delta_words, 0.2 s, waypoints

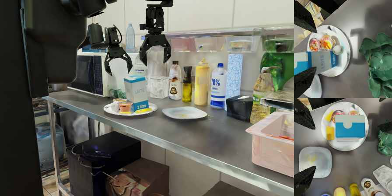R 43 94 1071, 3 98 20, 90 -12 42, 95. L -144 154 1204, 20 94 -26, 94 -11 31, 90. Camera 327, 0 22 98, 100 0 0

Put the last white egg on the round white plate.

R down 1 tipaway 0 L up 8 away 2 tipaway 1 tipright 1 open 4
